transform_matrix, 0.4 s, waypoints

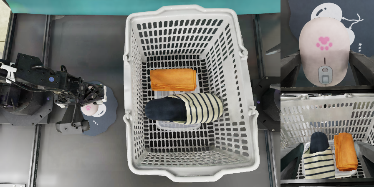R 0 -251 391, 0 93 -36, 100 0 0, 63. L -18 206 112, -2 -6 -100, -9 99 -6, 58. Camera -157 0 799, 24 5 -97, 3 -100 -4
right matrix: -0.004 1.000 0.001 0.000 0.364 0.000 0.931 -0.251 0.931 0.004 -0.364 0.391; gripper: 0.063
left matrix: -0.996 -0.089 -0.024 -0.018 -0.087 0.994 -0.064 0.206 0.030 -0.061 -0.998 0.112; gripper: 0.058

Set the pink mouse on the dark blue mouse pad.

right matrix: -0.004 1.000 -0.002 0.000 0.366 0.003 0.931 -0.251 0.931 0.003 -0.366 0.391
left matrix: -1.000 -0.028 -0.014 -0.018 -0.028 1.000 0.004 0.219 0.014 0.004 -1.000 0.082; gripper: 0.016
